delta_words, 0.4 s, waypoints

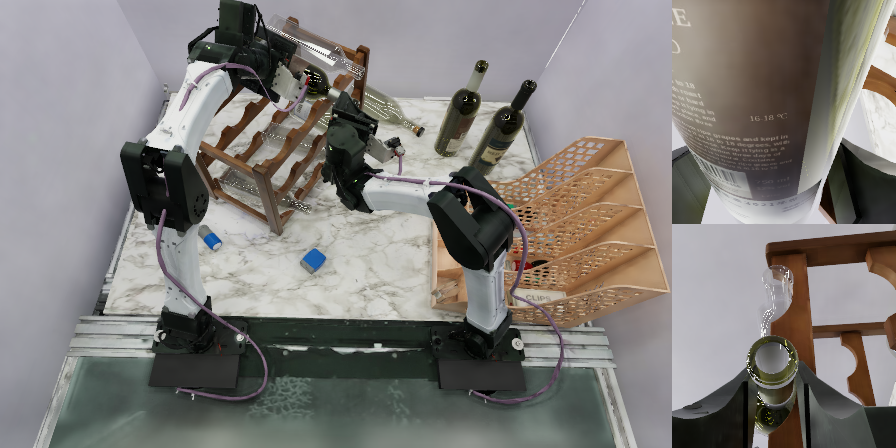R 34 589 617, 31 -3 95, -9 99 6, 28. L -143 572 730, 39 61 69, -37 79 -49, 73. Camera 843, 2 88 47, 100 -2 0

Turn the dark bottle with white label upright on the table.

R right 4 up 22 away 2 ccw 1 close 28 L right 9 up 15 near 4 cw 1 tipright 2 close 41
